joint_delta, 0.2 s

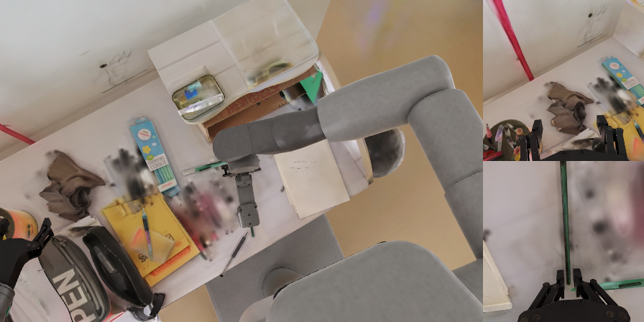R joints 73 7 -117 -78 -14 0 58, 334 15 17, 0 0 -100, 18 98 0, 13. L joints 29 32 -46 -112 -13 38 -59, 360 444 221, 76 -28 -59, -36 -93 -1, 72. Camera 173 77 1058, 18 -7 -98, -37 -93 0

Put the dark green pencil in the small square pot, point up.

R492495497513497497494499
